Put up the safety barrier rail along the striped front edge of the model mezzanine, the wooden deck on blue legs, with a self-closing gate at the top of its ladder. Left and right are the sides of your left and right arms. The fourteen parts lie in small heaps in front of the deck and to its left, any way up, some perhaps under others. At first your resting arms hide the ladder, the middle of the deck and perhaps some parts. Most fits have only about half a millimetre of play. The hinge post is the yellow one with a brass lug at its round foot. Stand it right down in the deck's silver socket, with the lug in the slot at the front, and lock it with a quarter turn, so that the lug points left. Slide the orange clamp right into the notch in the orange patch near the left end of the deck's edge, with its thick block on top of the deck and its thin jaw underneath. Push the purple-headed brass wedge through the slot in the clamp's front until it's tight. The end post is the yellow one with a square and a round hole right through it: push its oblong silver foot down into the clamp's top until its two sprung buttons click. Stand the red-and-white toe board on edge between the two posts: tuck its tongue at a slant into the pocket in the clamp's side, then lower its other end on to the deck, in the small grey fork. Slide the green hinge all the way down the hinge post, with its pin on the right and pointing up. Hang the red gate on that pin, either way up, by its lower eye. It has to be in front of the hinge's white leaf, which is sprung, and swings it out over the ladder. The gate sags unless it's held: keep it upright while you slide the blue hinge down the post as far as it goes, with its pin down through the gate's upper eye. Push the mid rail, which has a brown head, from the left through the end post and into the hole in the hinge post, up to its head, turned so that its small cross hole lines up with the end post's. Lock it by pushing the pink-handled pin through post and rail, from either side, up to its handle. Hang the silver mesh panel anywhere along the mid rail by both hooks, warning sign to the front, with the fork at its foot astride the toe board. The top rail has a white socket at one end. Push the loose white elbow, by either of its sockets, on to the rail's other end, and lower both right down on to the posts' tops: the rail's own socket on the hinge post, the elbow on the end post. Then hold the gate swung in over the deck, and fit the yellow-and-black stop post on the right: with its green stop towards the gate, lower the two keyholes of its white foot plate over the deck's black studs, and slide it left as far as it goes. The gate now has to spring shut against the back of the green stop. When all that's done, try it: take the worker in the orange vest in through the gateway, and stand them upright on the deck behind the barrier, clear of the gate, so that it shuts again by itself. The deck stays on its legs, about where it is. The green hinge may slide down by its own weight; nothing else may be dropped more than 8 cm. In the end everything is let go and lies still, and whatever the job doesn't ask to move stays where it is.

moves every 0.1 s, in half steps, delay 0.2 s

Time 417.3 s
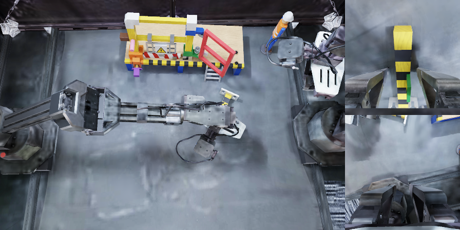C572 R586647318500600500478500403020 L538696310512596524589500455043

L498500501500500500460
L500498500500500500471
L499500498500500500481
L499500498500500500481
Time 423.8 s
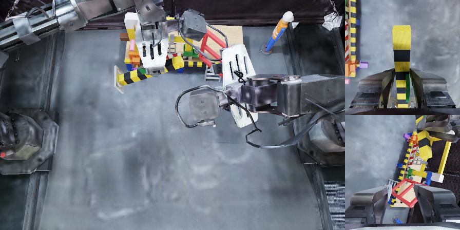C572 R523627311464578551527561425036 L491636321510598485490516598019

R439458441511482521500
R455462454509486516500
R455464454509486516500
R447462451512486519500
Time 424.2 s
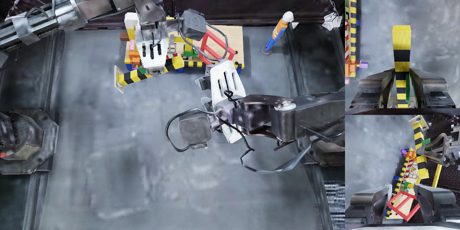C572 R514624303455572552529567432036 L491636321510598485490516598019

R440462438513482521500
R456466451510486518500
R447478472518490516500
R434488488528492514500
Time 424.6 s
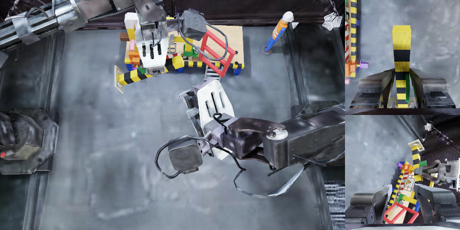C572 R506622295446566552531574440036 L491636321510598485490516598019

R443490493524494512500
R450494510525498509500
R450500532529500507500
R455504538528502506500
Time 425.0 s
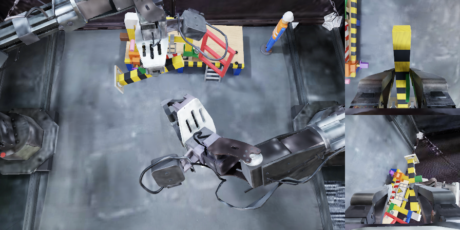C572 R496624293442556559532582453036 L491636321510598486490516598019

R458508550528502506500
R458510556528502506500
R463512557528502504500
R469514550524502501500
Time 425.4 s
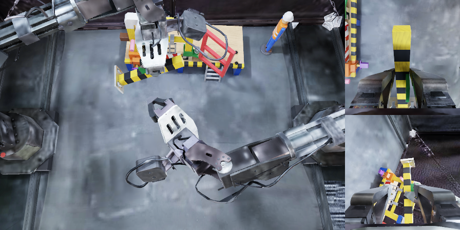C572 R488630299442545568534589469036 L491636321510598486490516598019

R475512543522502500500
R478506535518500501500
R482498529514500503500
R489488520509500505500
